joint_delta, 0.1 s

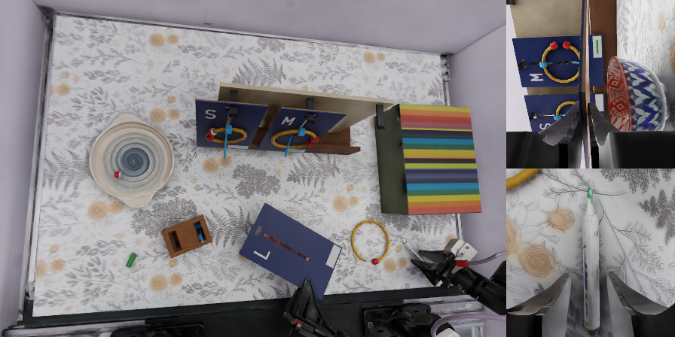R joints -53 77 30 -48 -41 -96, 163 -381 19, 50 44 -75, 66 -75 -1, 30. L joints -98 110 28 66 -67 75, 130 -22 98, 87 -49 -10, -9 5 -99, 4. Camera 315 218 702, 12 -19 -97, -1 -98 19

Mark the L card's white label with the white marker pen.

R499499498505495499501 L500500500500501500496
